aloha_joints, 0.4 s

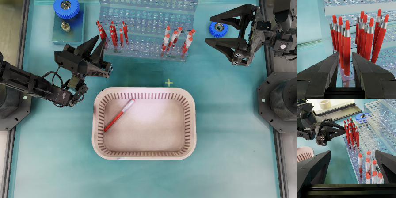R joints -35 -37 62 -59 -23 64, 131 -162 254, 26 95 -20, 94 -29 -18, 63. L joints -3 20 54 109 81 -166, 174 143 102, 91 -41 -6, -41 -91 1, 16. Camera -161 6 793, 21 -2 -98, 0 -100 2
[-0.057, 0.348, 0.936, 1.902, 1.415, -2.893, 0.25, -0.615, -0.654, 1.089, -1.029, -0.410, 1.109, 0.99]

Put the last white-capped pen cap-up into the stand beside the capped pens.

[-0.114, -0.020, 1.003, 1.716, 1.114, -2.596, 0.30, -0.168, -0.390, 0.835, -0.765, 0.111, 1.542, 1.00]
